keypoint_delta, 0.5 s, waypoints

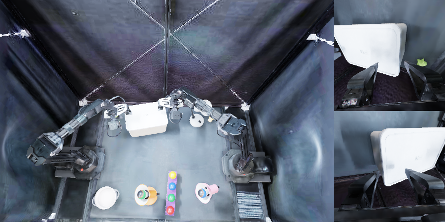R 9 1042 514, -41 91 -7, -89 -42 -17, 62. L -218 1036 472, 42 90 9, -89 43 -16, 62. Camera 1230, 2 90 44, 100 -3 0

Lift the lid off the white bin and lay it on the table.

R501510498501500500501500500 L501512501498501499499502500
